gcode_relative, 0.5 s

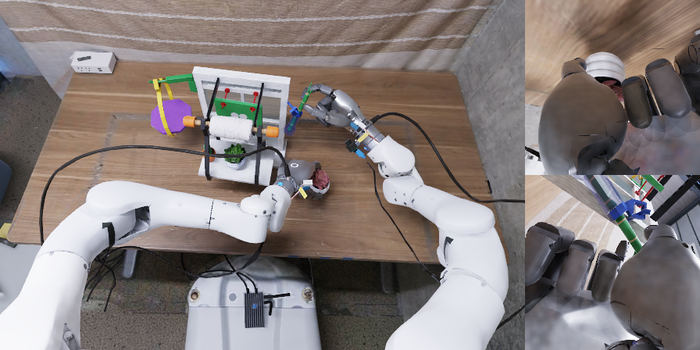R 629 -147 271, -8 98 16, -97 -12 20, 28, tips -35 -146 232, -32 -180 233, -14 -149 135, 6 -152 126, 27 -155 120. L 488 -197 64, 2 -40 -91, 100 6 0, 57, tips -47 135 235, -49 201 235, -9 138 133, 10 140 129, 36 142 125. Camera 72 -47 947, 45 1 -89, 2 -100 0

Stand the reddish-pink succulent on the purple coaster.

T1 G91 G1 X1.5 Y-23.1 Z-4.2 A0.0 B0.0 C0.0 S30.1
T2 G91 G1 X-31.3 Y-2.0 Z26.2 A2.2 B-0.8 C-7.5 S13.9
